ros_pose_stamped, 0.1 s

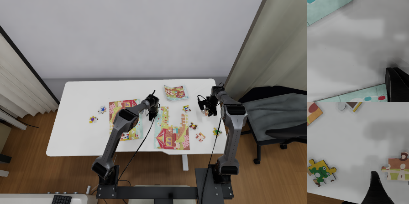R 387 -320 72, -12 1 -99, 98 16 -12, 41. L 393 51 13, 1 -3 -100, 94 -34 1, 0. Camera -142 33 1144, 50 2 -87, -1 -100 -2
right_pose: {position: {x: 0.3871, y: -0.3196, z: 0.0718}, orientation: {x: -0.648, y: -0.759, z: 0.036, w: 0.050}}
right_gripper: {position: 0.0410}
left_pose: {position: {x: 0.3928, y: 0.0512, z: 0.0130}, orientation: {x: 0.817, y: 0.576, z: -0.005, w: 0.012}}
left_gripper: {position: 0.0000}

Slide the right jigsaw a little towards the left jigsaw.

right_pose: {position: {x: 0.3624, y: -0.2903, z: 0.0692}, orientation: {x: -0.674, y: -0.737, z: 0.029, w: 0.031}}
right_gripper: {position: 0.0000}
left_pose: {position: {x: 0.3947, y: 0.0615, z: 0.0220}, orientation: {x: 0.815, y: 0.580, z: 0.000, w: 0.006}}
